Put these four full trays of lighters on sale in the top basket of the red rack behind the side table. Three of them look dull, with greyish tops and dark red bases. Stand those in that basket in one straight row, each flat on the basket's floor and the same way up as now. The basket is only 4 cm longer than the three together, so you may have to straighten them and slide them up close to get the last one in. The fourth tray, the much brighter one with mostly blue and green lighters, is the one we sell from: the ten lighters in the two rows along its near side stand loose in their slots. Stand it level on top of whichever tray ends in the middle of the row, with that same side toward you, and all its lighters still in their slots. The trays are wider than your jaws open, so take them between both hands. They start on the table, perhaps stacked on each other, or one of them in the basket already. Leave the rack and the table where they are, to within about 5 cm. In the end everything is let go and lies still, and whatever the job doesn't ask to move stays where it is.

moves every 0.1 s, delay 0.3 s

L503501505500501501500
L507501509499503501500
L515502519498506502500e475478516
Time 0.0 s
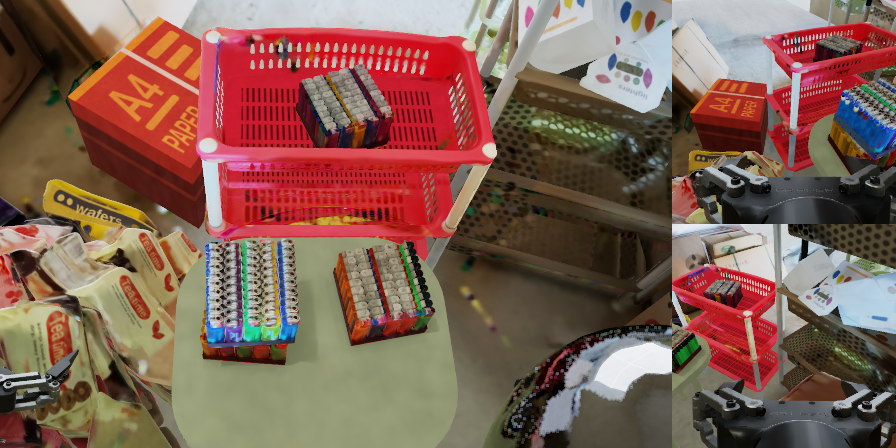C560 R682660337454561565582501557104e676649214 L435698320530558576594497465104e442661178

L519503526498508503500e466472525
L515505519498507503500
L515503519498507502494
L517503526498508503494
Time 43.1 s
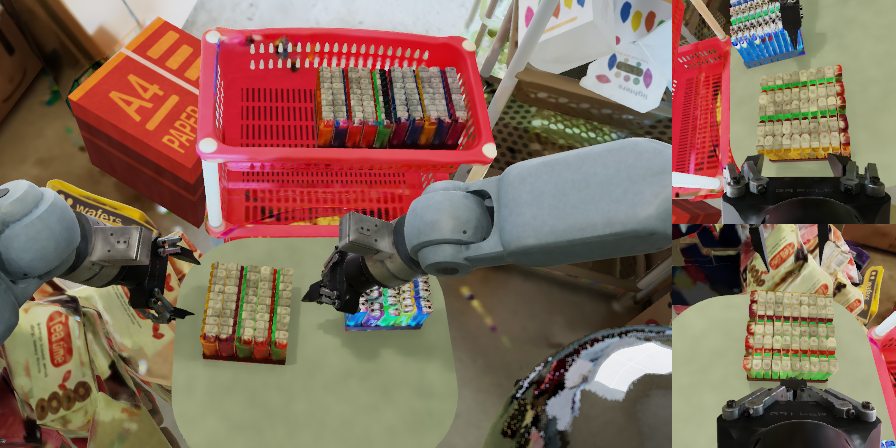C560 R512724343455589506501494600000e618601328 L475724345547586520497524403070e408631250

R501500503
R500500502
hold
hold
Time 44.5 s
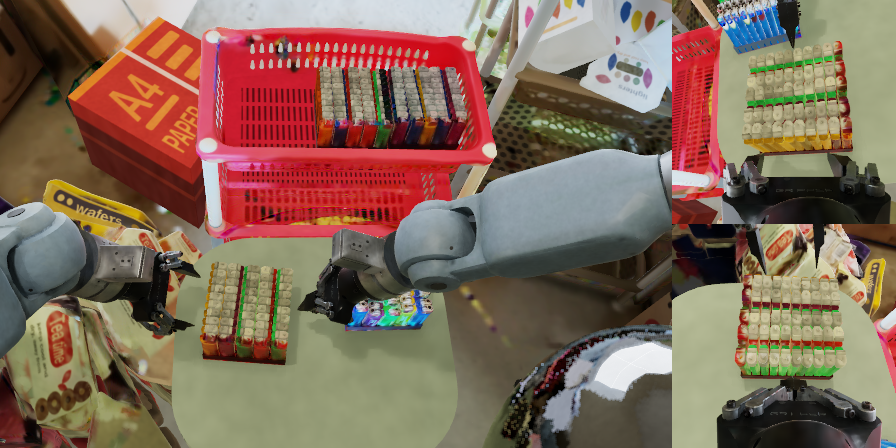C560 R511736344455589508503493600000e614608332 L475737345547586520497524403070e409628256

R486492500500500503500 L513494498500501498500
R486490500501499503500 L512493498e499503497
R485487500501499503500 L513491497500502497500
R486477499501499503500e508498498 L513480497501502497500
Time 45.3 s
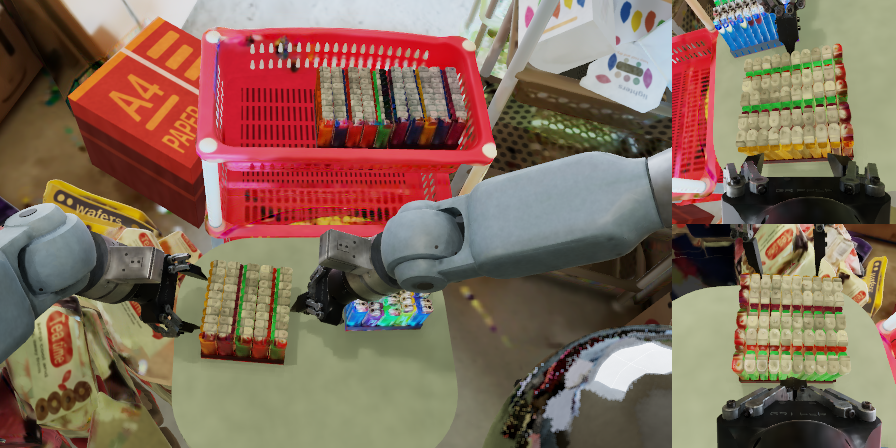C560 R508733344455589507504494600000e614610334 L477733345547586519496524403070e409629256

R488486499501498503500 L513491497501501497500
R488489498501498504500 L513495496500502497500
R487489498501499504500 L512495496500502497500
R487490499501499504500 L512495497500502497500
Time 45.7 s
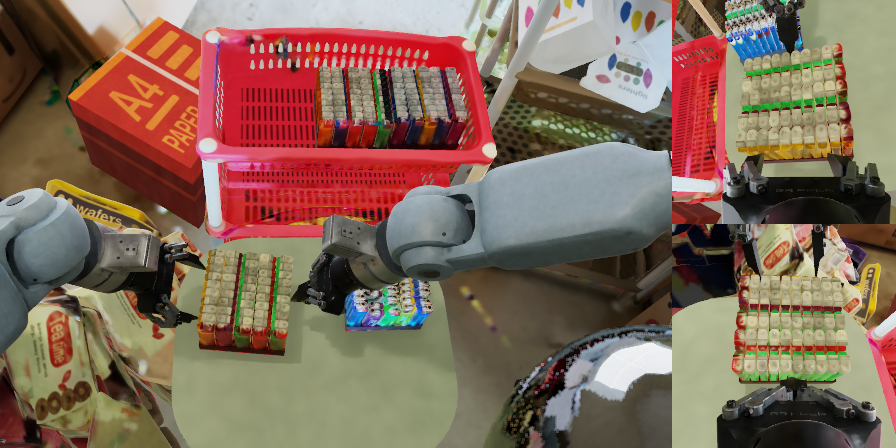C560 R509728345455589508504493600000e616607332 L477728346547586520497524403070e408630253

R487490499501499504500 L512495497500502497500
R487490499501499504500 L512494497501502497500
R487490499501499504500 L512494497501501497500
R487490499500499504500 L512495497
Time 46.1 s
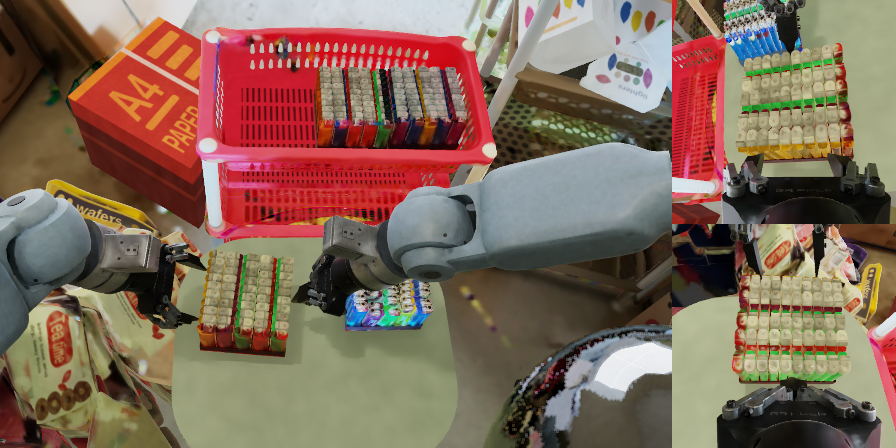C560 R509728344455589508504493600000e617607332 L477729345547586519496524403070e408630253

R487490498500498503500 L512495496500502498500
R487490499500498503500 L511495497500502498500
R487490499501499504500 L512495497500502497500
R487490499501499504500 L512495497500502497500
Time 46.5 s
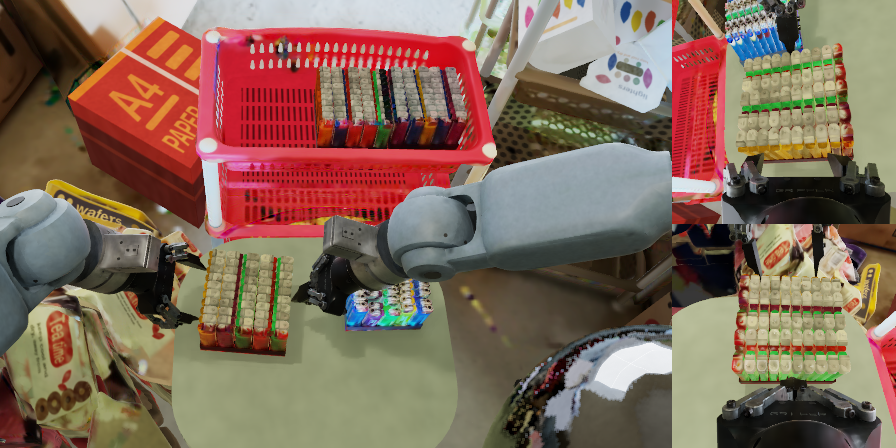C560 R509728345455589508504493600000e617607332 L477728345547586520497524403070e408630253

R487490499501499504500 L512495497501502497500
R487490499501499504500 L512495497501502497500
R487490499501499504500 L512495497501502497500
R487490499501499504500 L512495497500502497500
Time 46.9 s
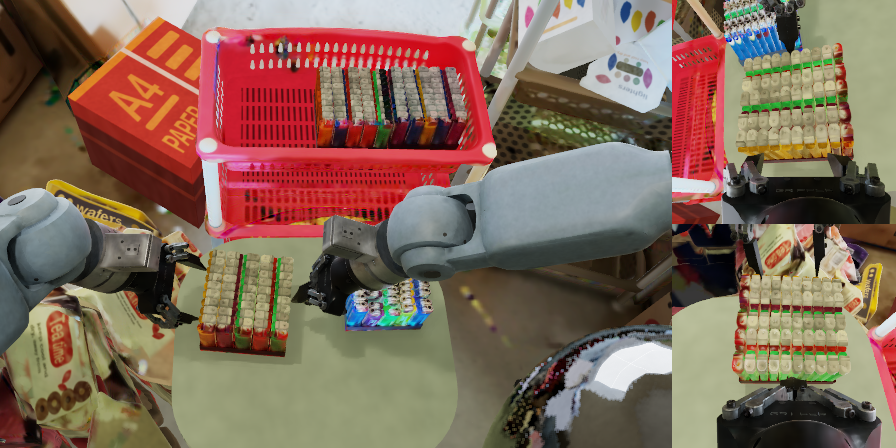C560 R509728344455589508504493600000e617607332 L477729345547586520497524403070e408629253

R487490499501499504500 L512495497500502497500
R487490499500499504500 L512495497500502497500
R487490499500499504500 L512494497501501497500
R487490500501499504500 L512494497501501497500
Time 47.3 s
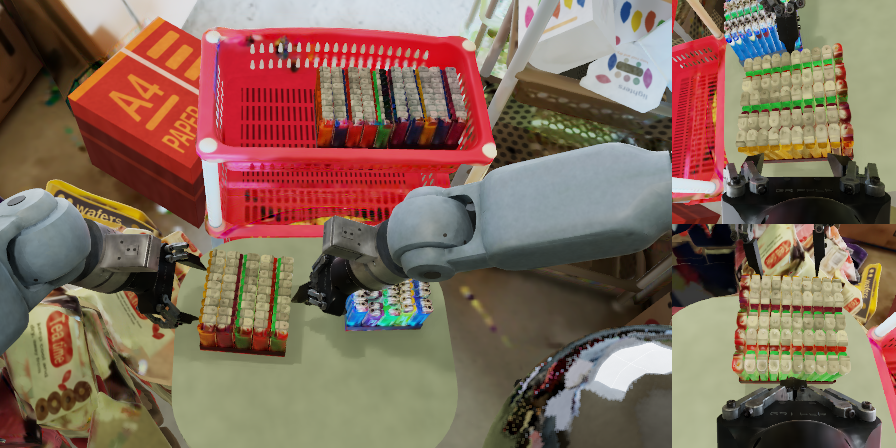C560 R509728344455589508504493600000e617607332 L477729345547586519496524403070e408629253

R487490499501499504500 L512494497501502498500
R487490498501499504500 L512495497500502498500
R487490498500499504500 L512495496500502497500
R487490499500499503500 L512495496500502497500
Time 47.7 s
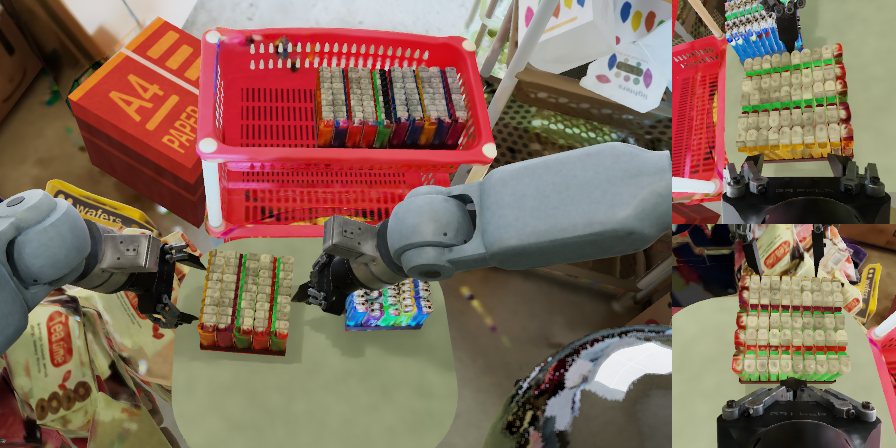C560 R509728345455589508504493600000e617607332 L477728346547586520497524403070e408630253

R487490499501499503500 L512495497500502497500
R487483505502498503500 L512488503501501497500
R487477510503498503500 L512481508
R487463524505498503500 L512468522501500499500
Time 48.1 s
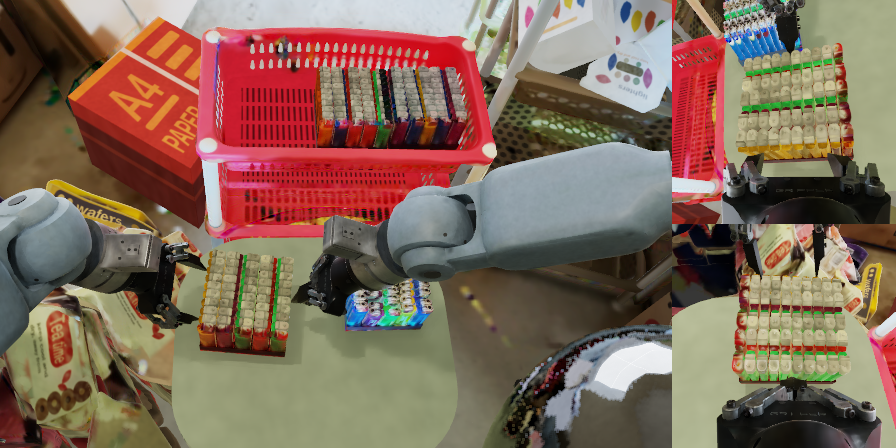C560 R509728344456589508504493600000e617607331 L477729345547586519496524403070e409628254

R487453533506498502500 L512458531
R486447541508498502500e493469483 L511454540502500500500
R486449542508497501500e489470483 L511456541502499500500
R487452543509497501500 L513457542501499500500
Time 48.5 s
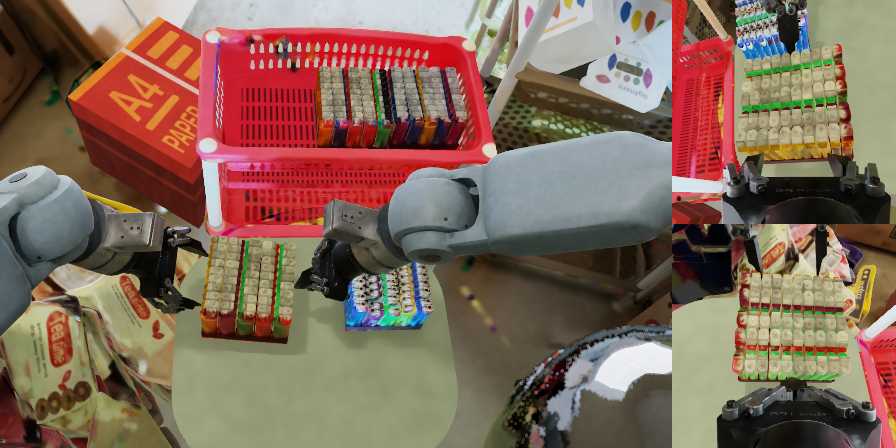C560 R510719352458590511502489599000e616602329 L478719353546587520497523403070e411622260

R488454543509498501500 L514456543501500500500
R487463538507498501500 L514465540502500500500e517485530
R487471535507498501500e485489495 L514474537e515491527
R487477532506497501500e485492497 L516479533501500498500
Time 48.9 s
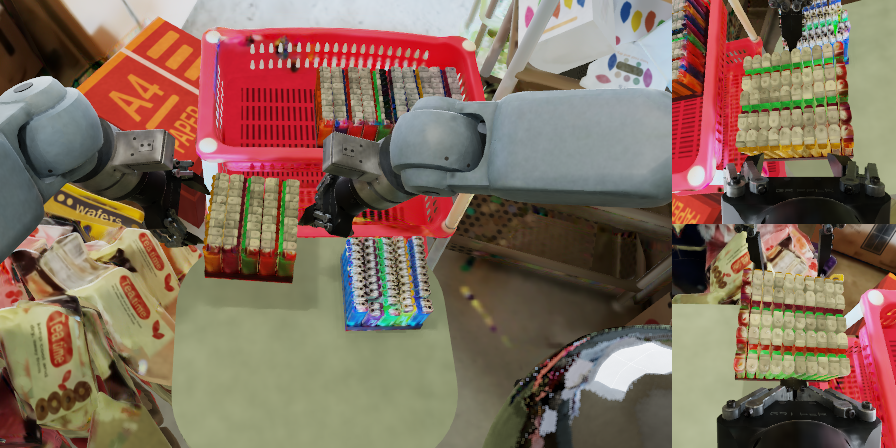C560 R509704370460590519500479598000e613593324 L478705370541589521499523403070e418611272

R487482533507497501500 L515484535501500500500
R486487535507498502500 L516488537
R486491533506497502500 L517492536501500499500
R486493532506497501500 L517493536
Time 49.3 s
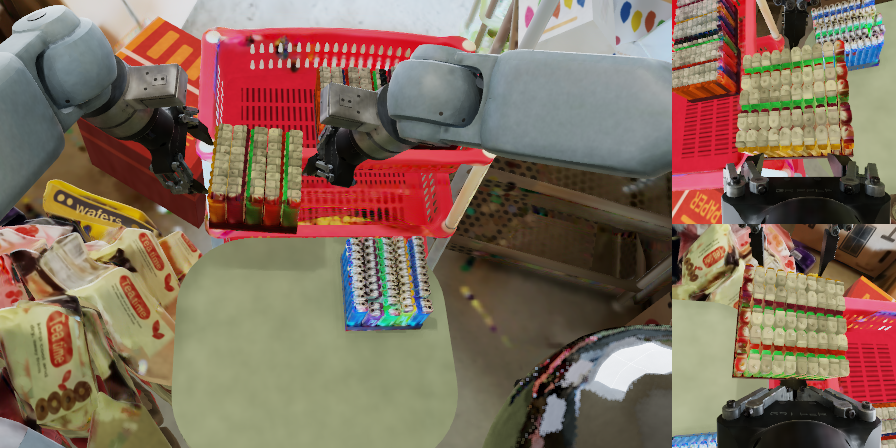C560 R510697385463589527498471596000e609590323 L478698384538590523501525403070e425607283

R485492533506497501500 L518492537501500499500
R484493532506497501500e491515511 L518492537
R485493533506497502500e493518513 L520491538501500499500e523509531
R483493532506498502500 L519492538
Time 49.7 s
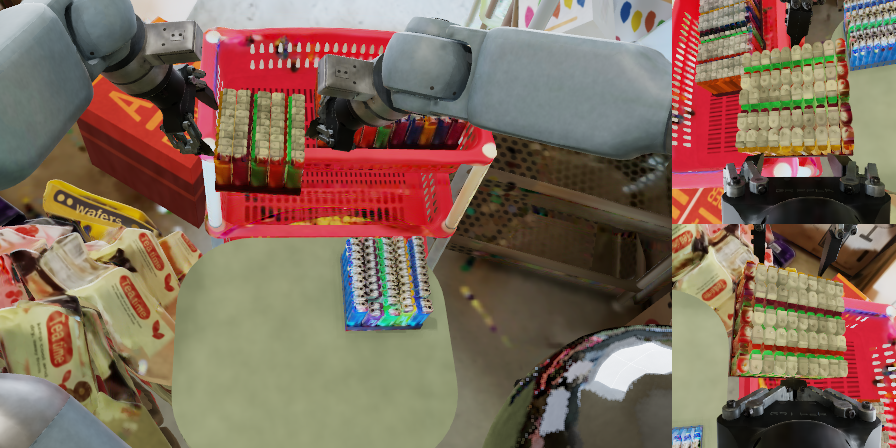C560 R510697400465587534496463593000e604593325 L478699399535591524503524403070e433606295

R481491531506497502500 L518493538501500499500
R482493531506497502500 L519494538501500499500
R484495532506497502500e493522512 L523492539
R483495530506497501500e494524513 L523492537501501498500
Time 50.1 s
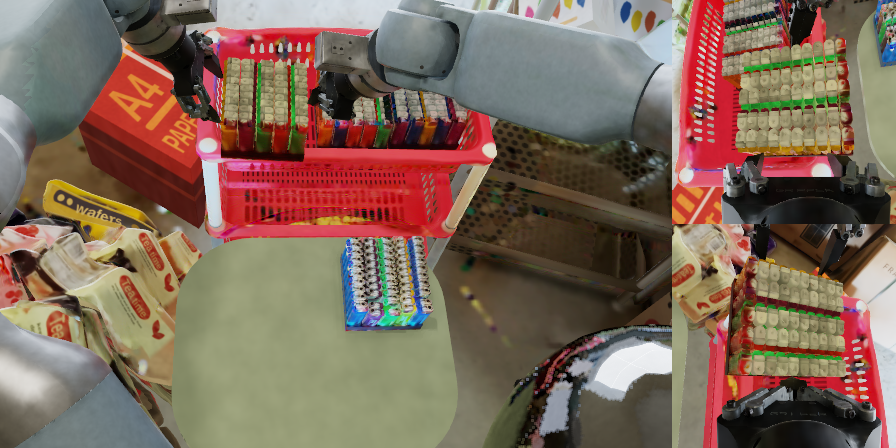C560 R510697415467585541495455589000e601599329 L478699413531592524505524403070e442610308

R480494526505498503500 L521494535501500499500
R480492526505497503500 L520494535
R480500515504496503500 L520501524501501497500
R481509505502497502500e498520508 L522509514501501496500
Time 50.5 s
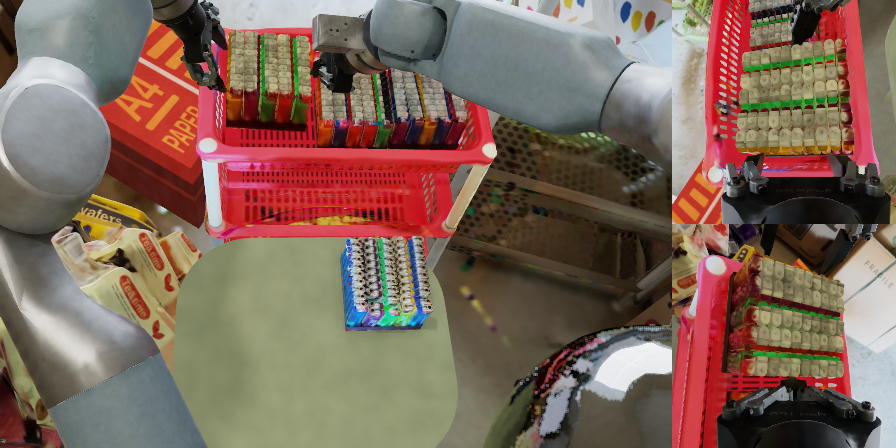C560 R511697430469582548494448585000e597606333 L479698428527593525506524403070e453616319

R480523495500497502500e501525510 L522521505500502496500
R479529492499497504500 L521529502500503497500
R480523490499497504500 L522524501501503496500
R479524490499497504500 L522524501501503497500
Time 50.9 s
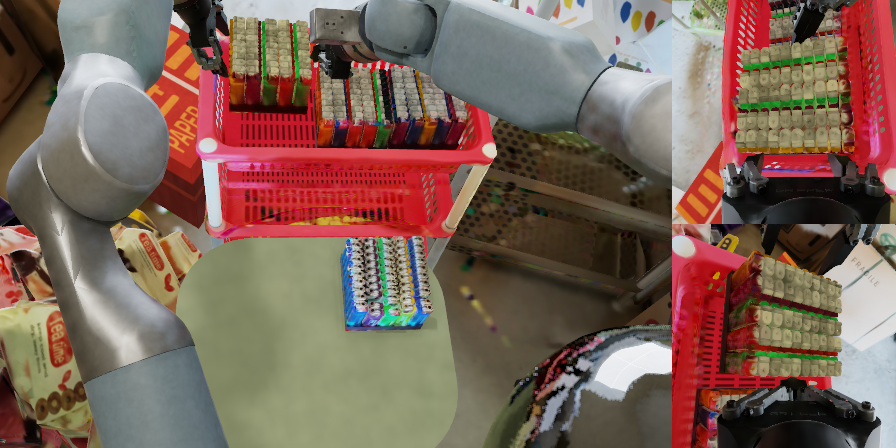C560 R511702437470580552493444582000e595613336 L479704434527593525507524403070e460623325

R478528490499496503500e500527507 L521528500500503497500
R478528488498496503500e501528507 L521528498500503497500
R478523488498497504500 L521524499500502497500
R479517491500497504500 L521519501501502496500
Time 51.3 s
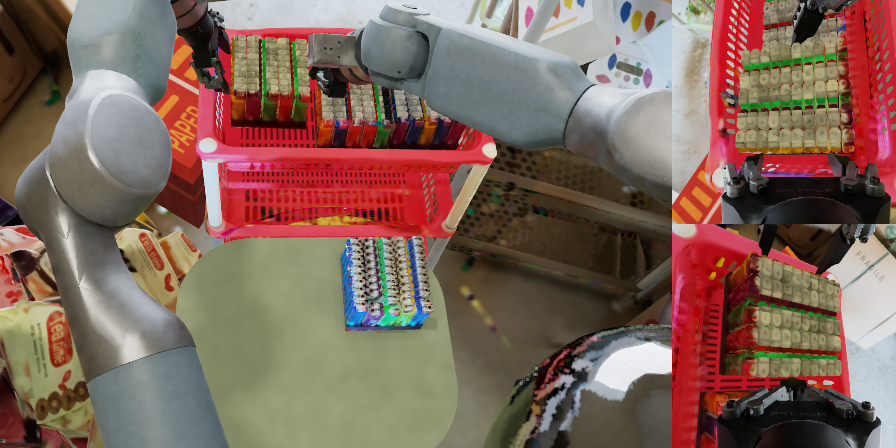C560 R511714438470580552492443582000e596621339 L479715435527593526507525403070e460629326

R481514491499497503500 L516516501501502497500
R485509491499497502500 L513510500500502497500
R489506493e504511502 L511503499
R493504494499498501500e506511502 L509501499500501498500
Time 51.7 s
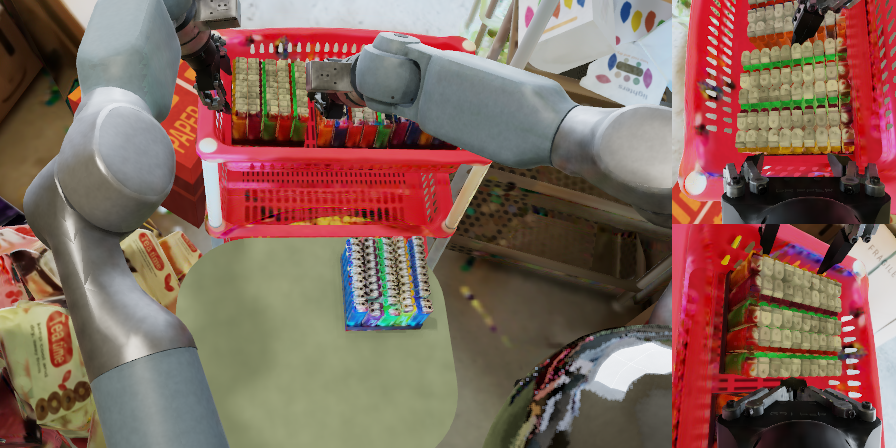C560 R511723437470580552494444583000e597629341 L479726434526593526508525403070e460633327

R499504496499500501500 L503500499500501500500
R505505498499501500500 L497501499500500500500
R505501498 L496498499
R505498498 L496494499
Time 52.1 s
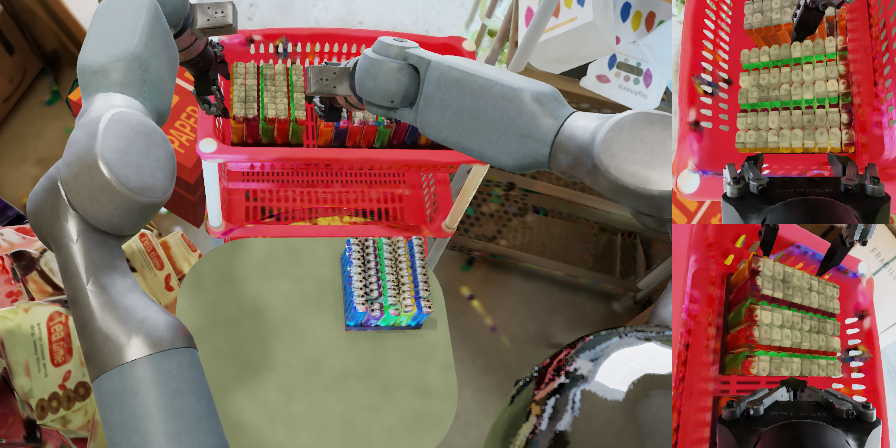C560 R511724437469580552493444583000e598631341 L479727434527593526507525403070e460635327

R506481499 L495477499
R507465500 L494461500
R504464502e511486497 L494461502
R500475500e508493498 L496471502
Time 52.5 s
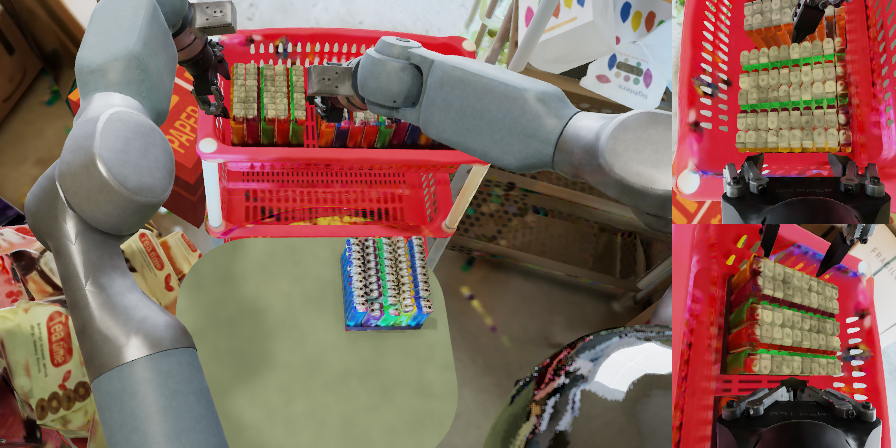C560 R512723436469581550493445583000e600630341 L478724433528593525507524403070e460633327

R498492497 L498486500
R499497498 L499494501
Le497504499
hold
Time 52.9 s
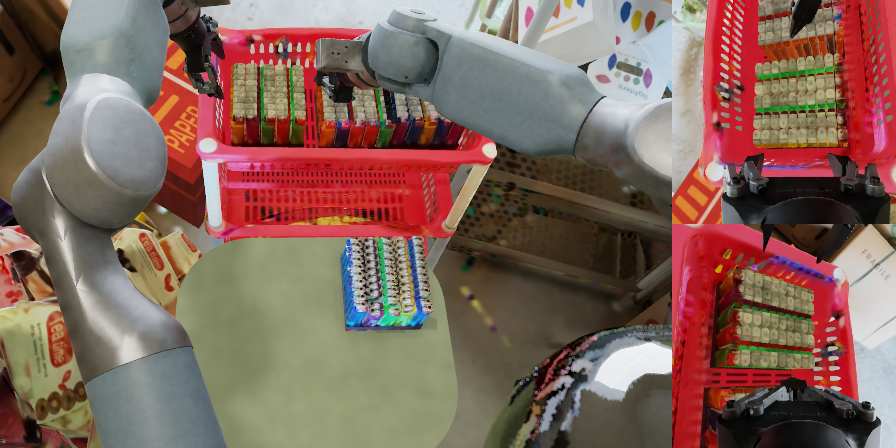C560 R513712437469580551493445583000e602626340 L477712434527593525507524403070e459628326

hold
hold
hold
hold
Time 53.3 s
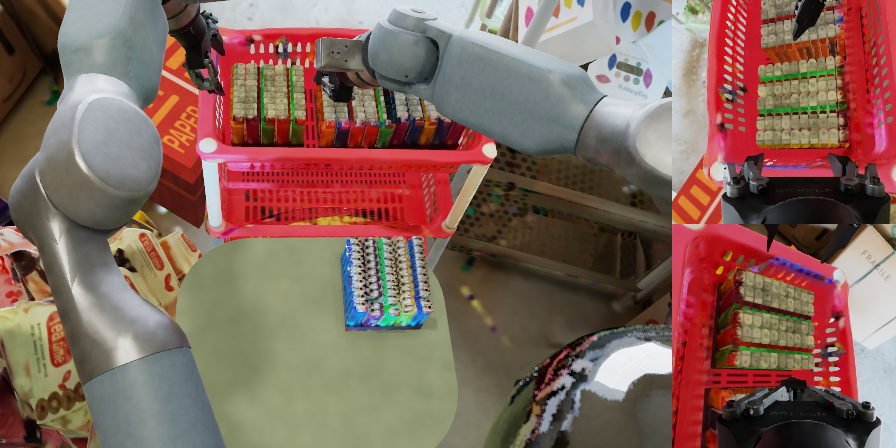C560 R513712437469580551493445583000e602625340 L477712434528593525507524403070e459629325

hold
hold
hold
hold
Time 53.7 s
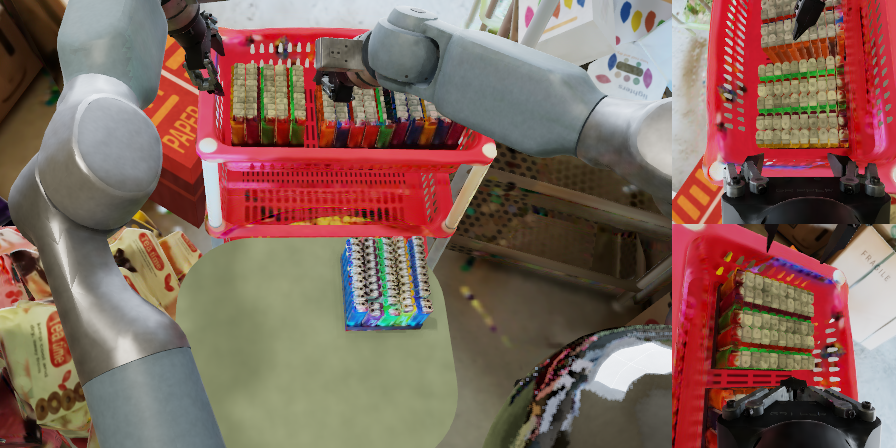C560 R513712437469580551493445583000e603625340 L477712434528593526507525403070e458628325

R504500495500500501514 L503500495499500500493
R507499490499499501506 L506500490499500500493
R513500479497499501507 L514498480499501499489
R516499470496499501500 L519499472499501498492
R514500473497498501500 L518500474499501498495
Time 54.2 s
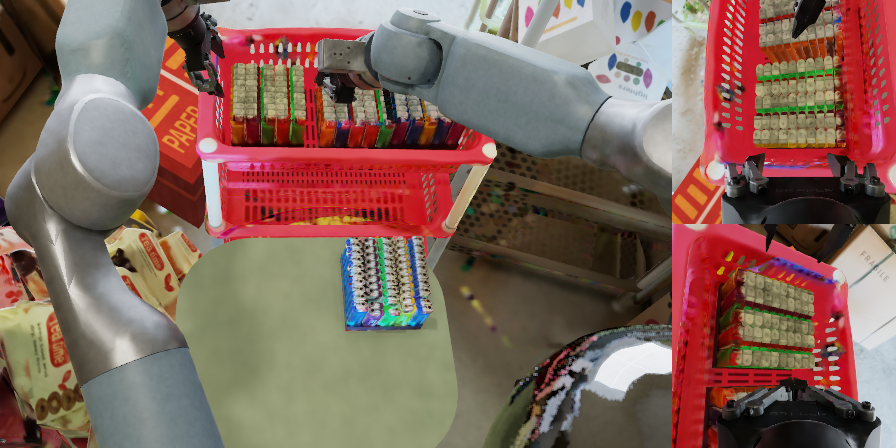C560 R515712435469580551494445583007e606624339 L478712432528593525508524403065e456626323

R512500472497498502511 L519501473498502499489
R515501469496498502510 L520500470498502498490
R519501467495498502507 L522499468498501498493
R511501476496499501500e515486491 L515500477
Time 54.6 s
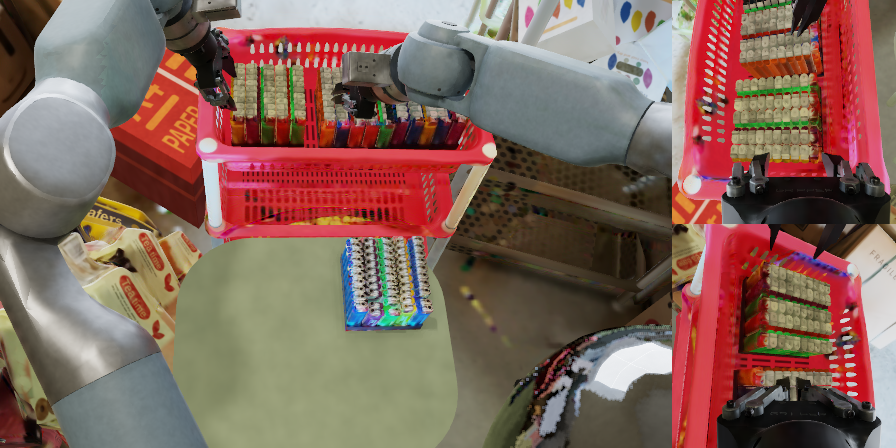C560 R522711425466582547493448585010e617621337 L484712422530593523508522403055e449620317

R512501476496499501510e513485490 L518500477498502498490
R516501472497498501509 L519500473498501497491
R522502468496499501507 L521500469498500497493
R513503476496499501500 L516500478
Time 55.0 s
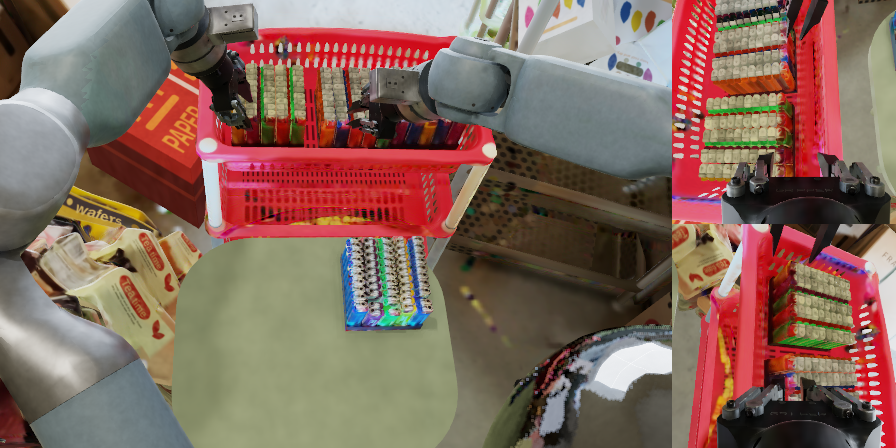C560 R527711415464583542493453588020e627618333 L491712412532592521507519402046e444616312

R512504476496499501510 L517501477499501498490
R517505472496499501509e518488486 L519502473499501498491
R521506467495498502507e521487483 L523503467498501497494
R514504478497498501500 L517501478e491503492
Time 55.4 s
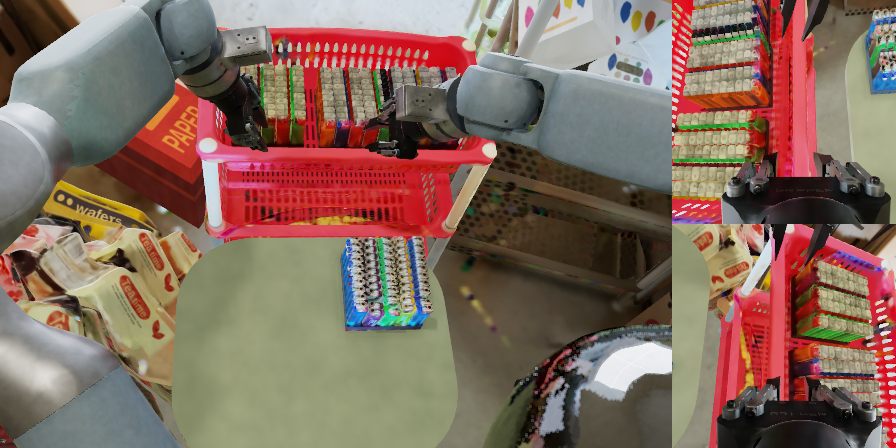C560 R534711405462584538493457590029e635615328 L497712402535592519509517402037e439614308

R515507478497500501509 L516503479499501498490
R516508472496499501509 L519506474499501498490
R521510467495499501506 L523509467498501498493
R513507477497499501500 L517505478
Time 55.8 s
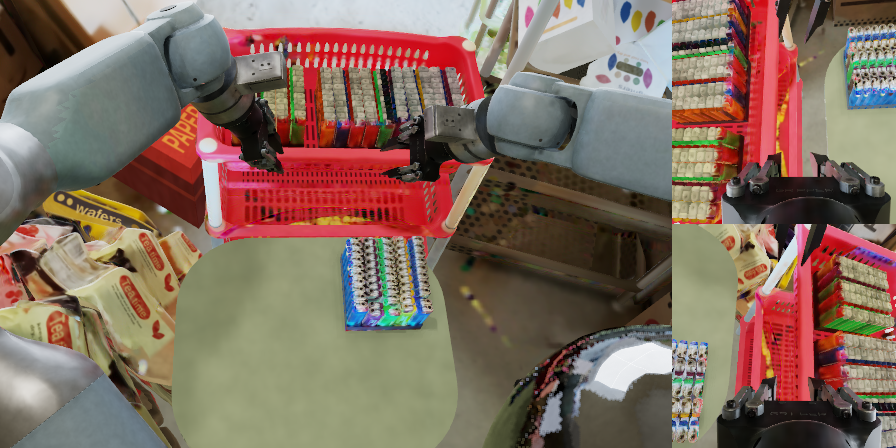C560 R541712395459585533492461592037e642612323 L503713393537591518509515402029e436614304

R513508477497499501510e511495488 L516505478498501498491
R516509473496499502510e515496485 L518506474498500497491
R521511469495499501507 L521508469498501497493
R514509478497499501500 L516506478
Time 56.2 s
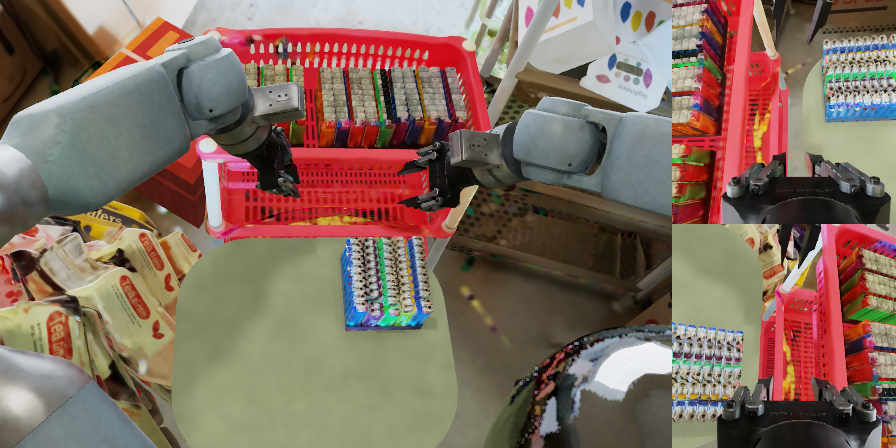C560 R547715385457586528492465593045e650612318 L510716383539591515508513401020e433615301

R512508478497499501509 L516507478499500498493
R515508476496499501509 L517507476499500498494
R516509475496500501506 L517508473498501498500
R512508480497500501500 L515506479
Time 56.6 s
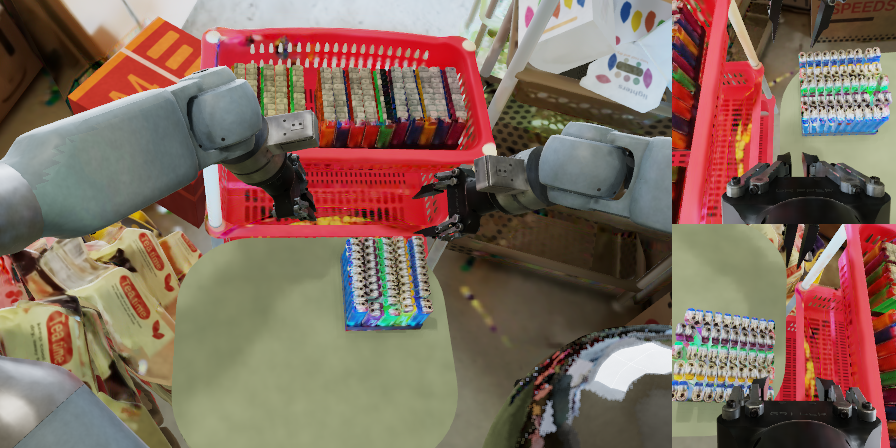C560 R554718376455586524492469595054e656613312 L517719374542590514509511401011e431616300

R507505487 L508504487e503493500
R506505490499499501505 L507504489499500499500e505491501
R506505490499499501505 L506505491
R507506489 L507505490499500499500
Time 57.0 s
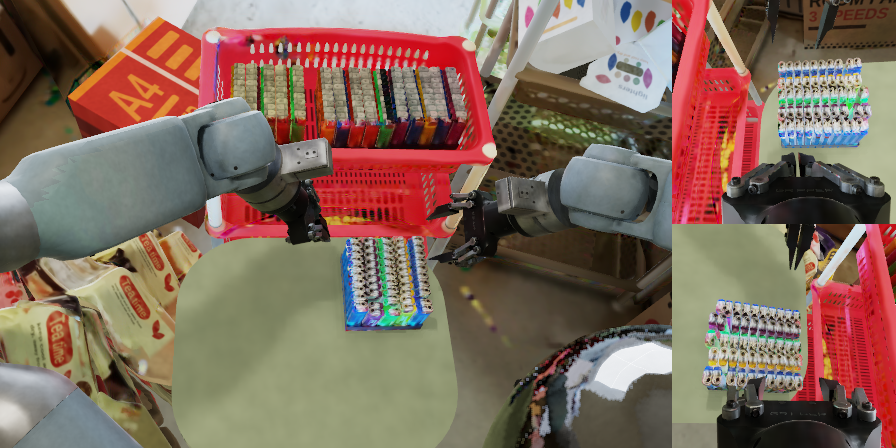C560 R559720368454587520492473596060e662614307 L523721365544589512508509401006e430616299

R505504491498500500500 L506504491
R504504493 L504504493
R503504494 L504503494e505493501
R503503494 L503502495e506491502
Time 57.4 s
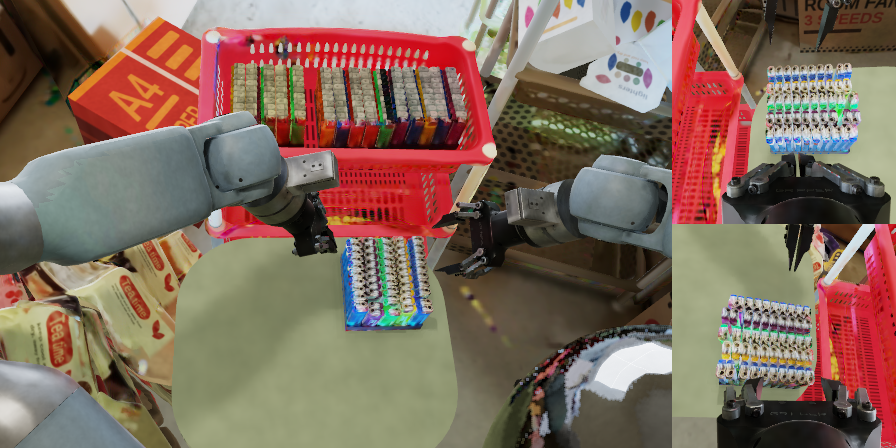C560 R561722365454587519491474596065e664615305 L525723362545589511509508401006e431614299

R503503495 L502502496499501500500
R503504496499500501500 L502503497499500499494
R503505496 L503504497500500499494
R503504497 L502503497
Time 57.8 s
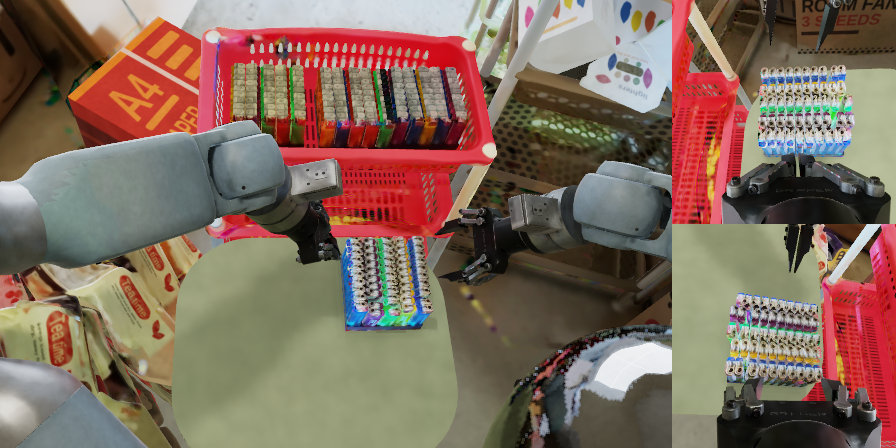C560 R562722363453587518491475596065e665616304 L526723360545589511508508401006e431613299

R501504497 L501502497e504494501
R500503498 Le505494501
R500503498
R500502498
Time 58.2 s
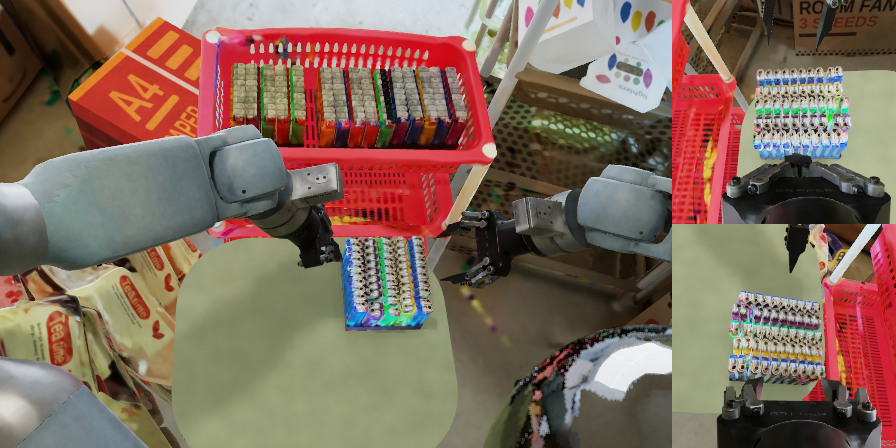C560 R563723363453586518492475596065e666616303 L527724359546588511509507401000e432613299

R501502498
R501502499
hold
hold
hold
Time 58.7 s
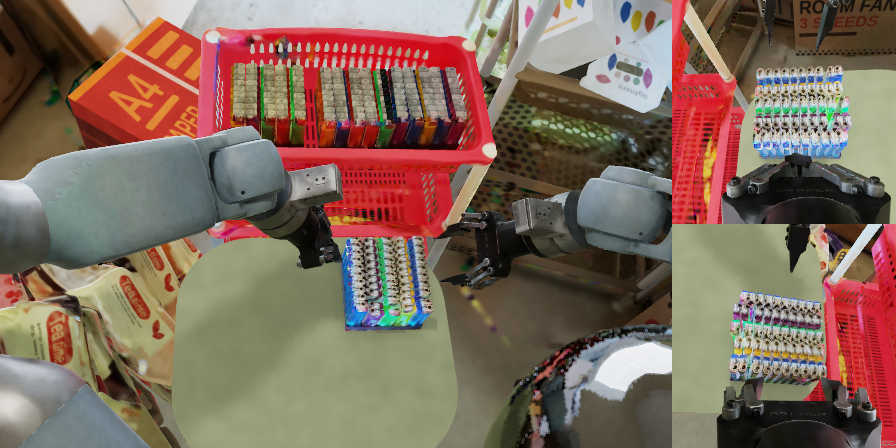C560 R563723362453586518491475597065e666616303 L526724359546588511509508401000e432612299

hold
R500506501 L500505502
R500513502 L500510503499501501500
R501525502 L499522502
R501534501 L499530501
R502524499 L498523499
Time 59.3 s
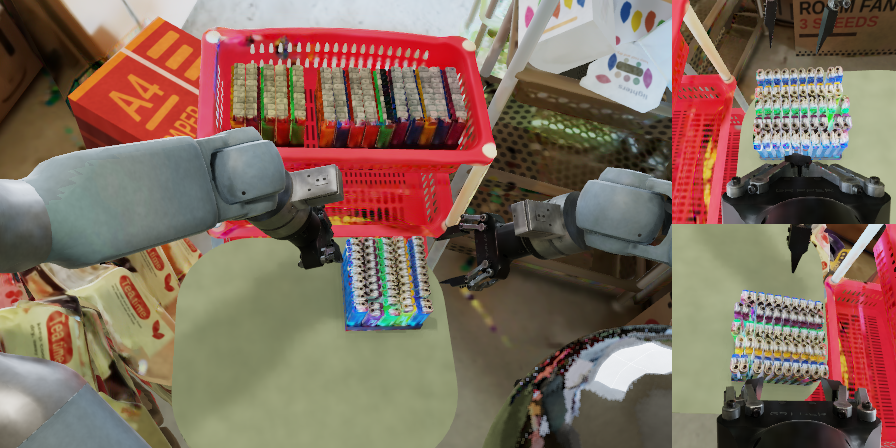C560 R563726362452586518491476597065e665617304 L527726360546588510508507401000e433613301

R500519499 L500518499
R496520502 L503519502
R493516500 L506515500
R491506500 L508507500
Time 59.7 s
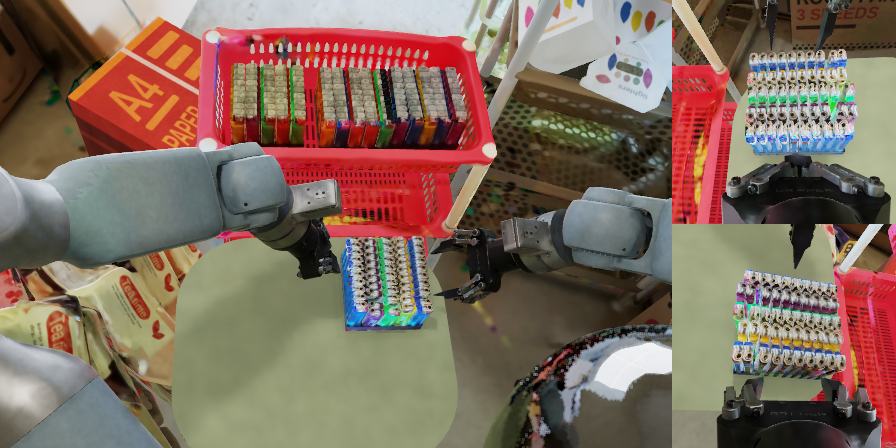C560 R563736363453586518492475597065e663621308 L527735360545589510508507401000e435616305

R488496501 L511497502501500498500
R487492499500499502500 L513493501
R487490499500498503500e502504500 L512491500501501497500
R485487498501498503500e502503499 L514489500501502497500
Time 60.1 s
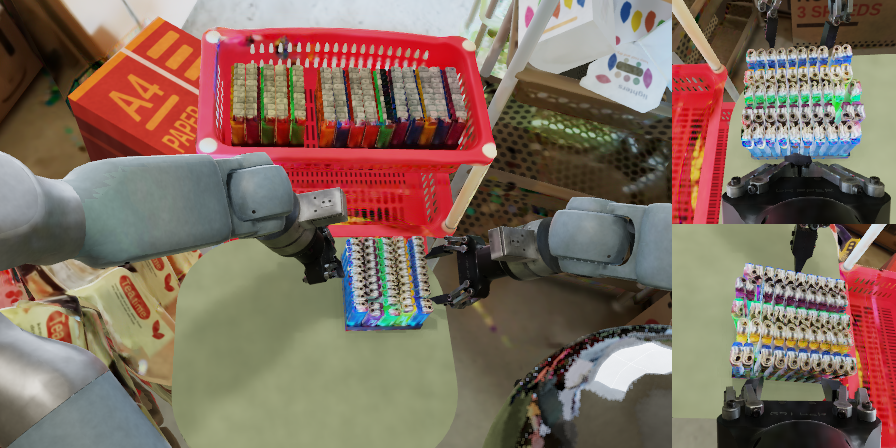C560 R560740362453587517492476597065e661622311 L530738360545589510508507401000e436618307

R486477498501498503500 L513478501501502497500
R486466498501498503500 L512467500501502497500
R486465499501498503500 L512466502502502497500
R486470498502498503500 L511472500501501497500
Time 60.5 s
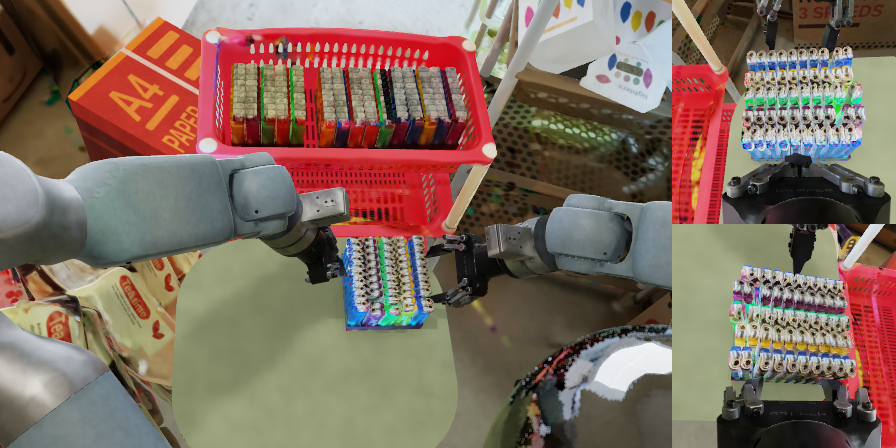C560 R560739362454587517492477597065e662622311 L530737359545589509508506401000e436617306

R487479497501498503500 L512482499501501497500
R486485497501497503500 L512488499501502497500
R486489497501497503500 L511492499501502497500
R486489497501498503500 L511492499501502497500
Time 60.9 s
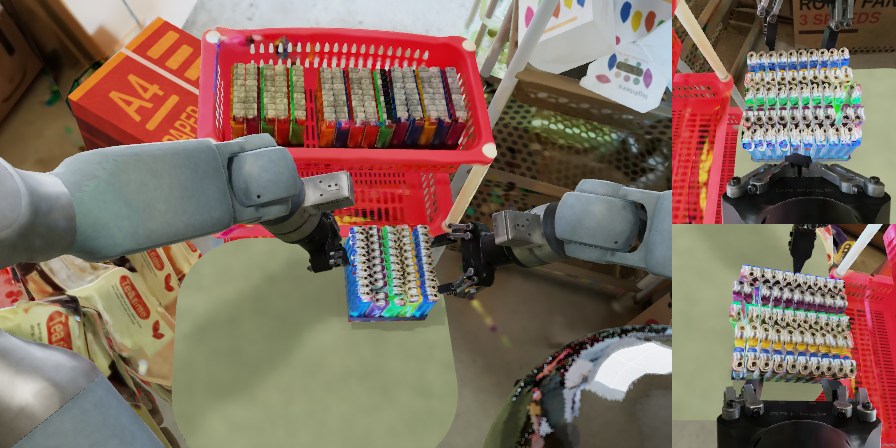C560 R561731363454587518492476597065e663620308 L530729360545589510508507401000e436614304

R486489498501498503500 L511492500501502497500
R486489497501498503500 L511492500501502497500
R486489497501497503500 L511492500501502497500
R486489498501497503500 L511492500501501497500
R486482500501498503500 L511485502500501497500
R485476503500498503500 L510479505500502497500
R484460512499498503500 L509463514500502497500
R483448519499498503500 L508451520
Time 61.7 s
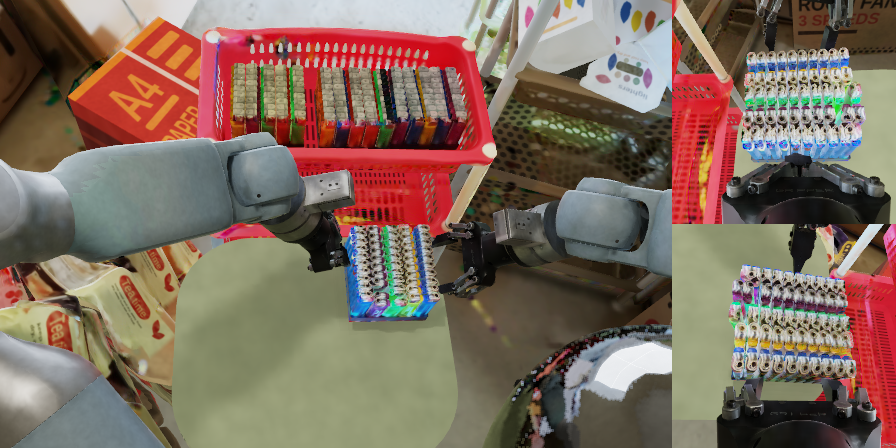C560 R561731362454587517492477597065e663618308 L530728360545589509508506401000e436613303

R482440529500498503500 L507443530501501498500
R481440532499498502500 L507443534
R480444540 L507447541502501498500
R478447543500499502500 L505451544503501498500
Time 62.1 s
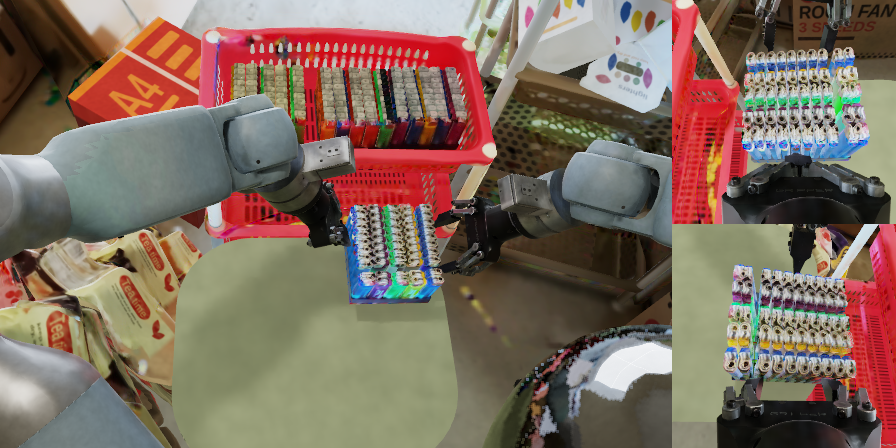C560 R559717368454588512491482598065e660614309 L528715366545589507507504400000e438608303

R478461541501499503500 L506465542504501498500
R477472539502498503500 L506478540505502498500
R477480535501498503500 L507486535503502498500
R479483520501498504500e486504513 L509489521502502498500
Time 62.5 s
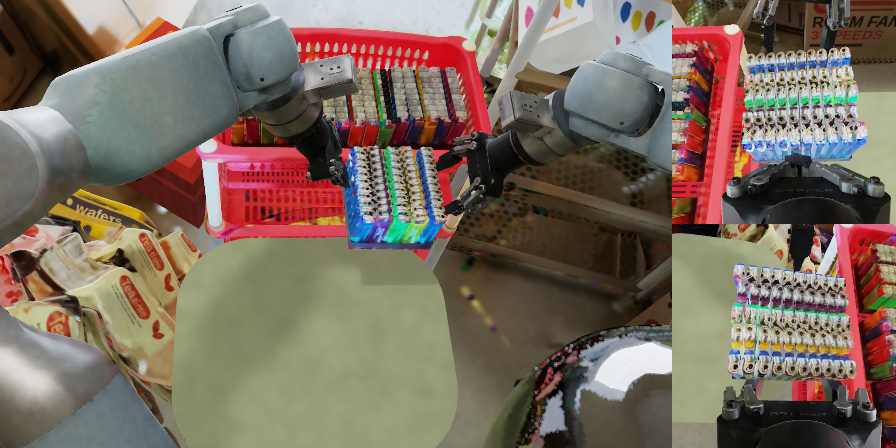C560 R556702385456589511492484598065e651608314 L526699383544589509508506401000e444603305

R479484521501498504500e487506513 L510491522503502497500
R477487526501498503500 L510493527503503498500
R475488534502498503500 L508494535503502498500
R478486520501498504500 L511493521502502498500
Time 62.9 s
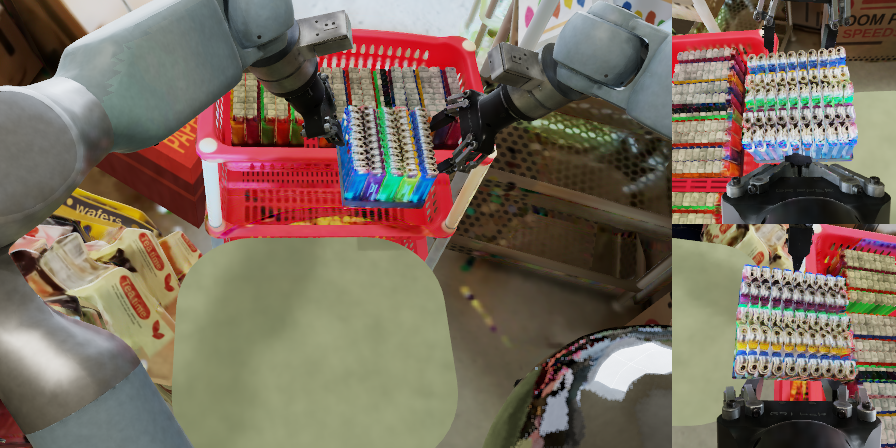C560 R554700396457589511492484598065e643608320 L524697394543589512508509401000e449604310

R477486520501497504500 L511494521502502498500
R475487527501497504500 L510494527503503498500
R473487534501498503500 L509494536504502498500
R476486519501498504500 L512493521502502497500
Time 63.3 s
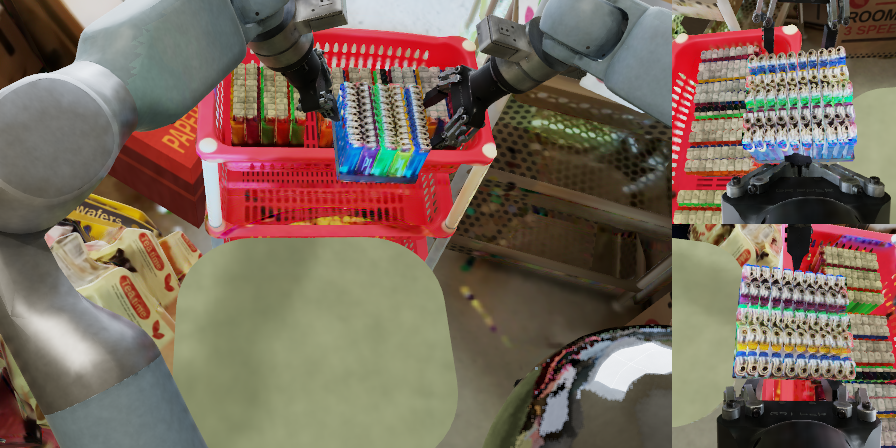C560 R552700407457590511492484598065e635611326 L522697405542590514507512401000e454607315

R475486520502498504500 L512493521503502497500
R473488526502497504500 L512494528504502498500
R473489528502498504500 L512495530504502498500
R473488528503498504500 L513495530505502498500
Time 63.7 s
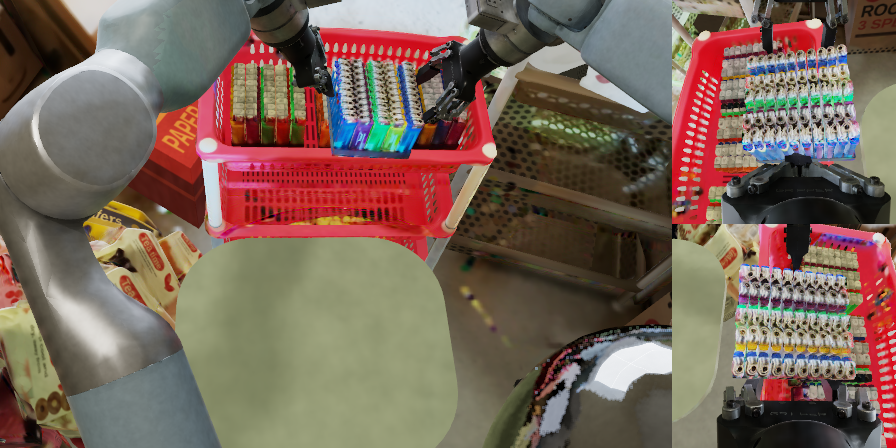C560 R550700418458590512492483598065e626614332 L520697417542589518507516402000e460611320

R471487530504497504500 L512495532507502498500
R472489526504498504500e472520511 L513496528506502498500e514520512
R473491520504498504500e476519509 L514497523505502497500e513520511
R474502511502498505500 L517507515503502496500
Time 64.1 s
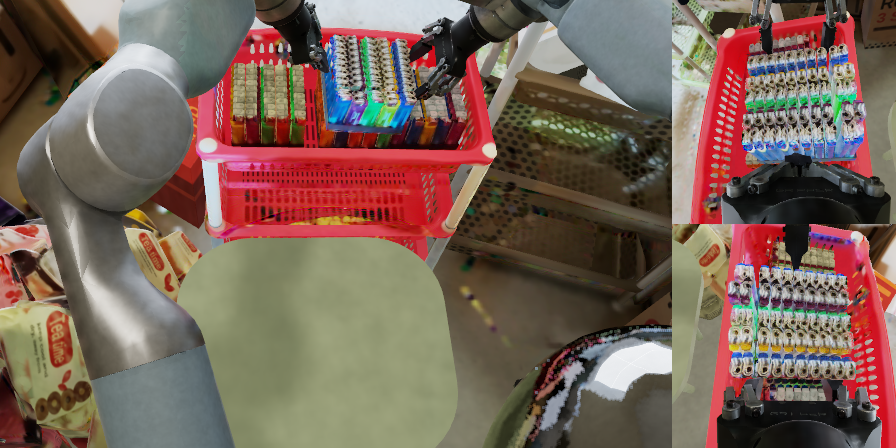C560 R548700432459590515492480598065e616620337 L517697430540588524507523403000e466617325

R475512506501497505500 L517517509502503497500
R478512499500497504500 L518518502501503498500
R480507496500498503500 L517513498500502498500
R481500495500498503500 L514506497
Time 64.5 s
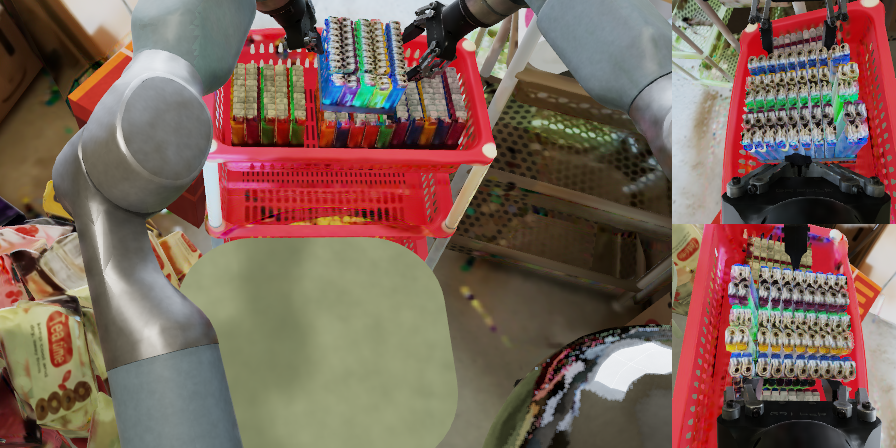C560 R546704440459589519493476597065e609627340 L516701438540587528507528404000e469623328

R483501494499497503500 L512506496499502498500
R486501494499497503500 L511505495499502498500
R488502495499498502500 L510504495
R495501497500500501500 L504503496499501499500
